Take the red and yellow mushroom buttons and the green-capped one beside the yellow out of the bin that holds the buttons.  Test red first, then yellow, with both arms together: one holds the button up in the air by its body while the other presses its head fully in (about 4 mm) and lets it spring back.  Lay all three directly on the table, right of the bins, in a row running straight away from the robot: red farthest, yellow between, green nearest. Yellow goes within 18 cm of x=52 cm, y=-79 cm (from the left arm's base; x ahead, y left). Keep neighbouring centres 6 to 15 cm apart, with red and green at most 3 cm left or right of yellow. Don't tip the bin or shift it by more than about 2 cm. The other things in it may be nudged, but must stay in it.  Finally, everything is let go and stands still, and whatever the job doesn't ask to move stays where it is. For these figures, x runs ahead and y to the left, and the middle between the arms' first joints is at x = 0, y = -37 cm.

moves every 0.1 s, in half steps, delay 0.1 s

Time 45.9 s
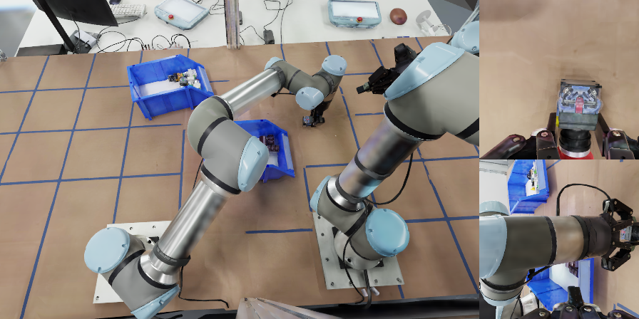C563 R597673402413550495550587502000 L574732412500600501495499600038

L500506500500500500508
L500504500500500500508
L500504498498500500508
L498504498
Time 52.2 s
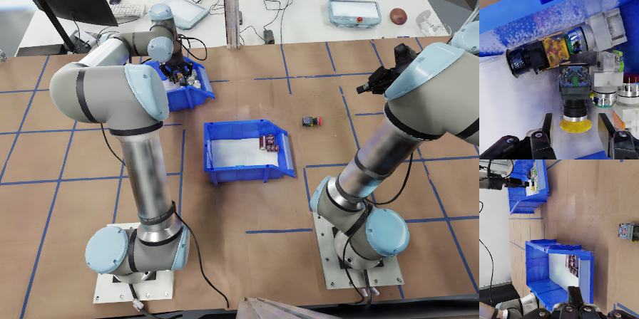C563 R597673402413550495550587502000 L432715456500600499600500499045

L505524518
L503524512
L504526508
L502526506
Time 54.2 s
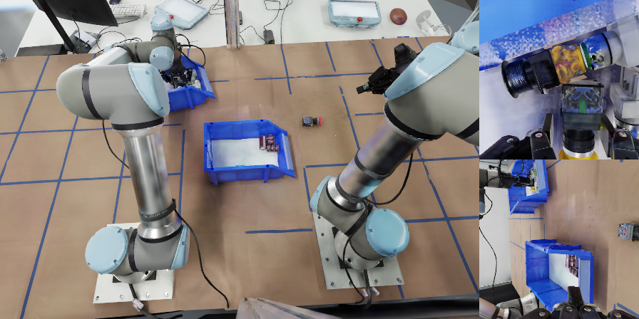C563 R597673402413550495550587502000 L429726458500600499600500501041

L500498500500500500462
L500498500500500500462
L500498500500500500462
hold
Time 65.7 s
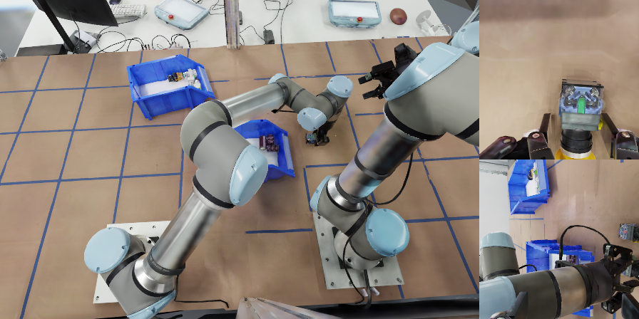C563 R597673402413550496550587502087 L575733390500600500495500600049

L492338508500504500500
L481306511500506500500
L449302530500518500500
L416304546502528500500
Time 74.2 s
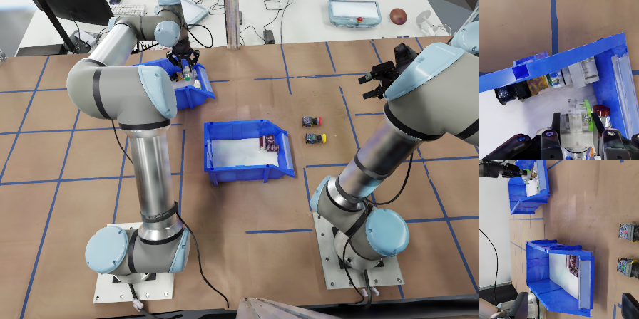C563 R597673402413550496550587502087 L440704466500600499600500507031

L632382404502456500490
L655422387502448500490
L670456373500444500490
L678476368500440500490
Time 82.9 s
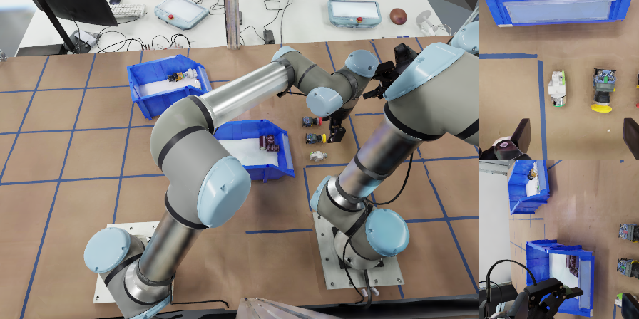C563 R597673402413550496550587502087 L573697375500600500496500600087

done
